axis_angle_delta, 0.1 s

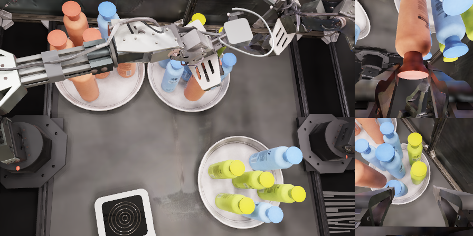R 254 -122 258, 31 46 -83, 83 -56 0, 65. L 166 -13 262, 17 -61 -77, 97 26 0, 38. Camera -109 192 846, 23 -18 -96, -5 -98 17

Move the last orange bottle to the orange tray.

right position: 0.0 0.0 0.0; rotation: -0.38 0.34 -0.86 0.1; gripper: 6.6
left position: -0.3 0.1 0.1; rotation: -0.68 -0.54 -0.50 0.5; gripper: 0.0
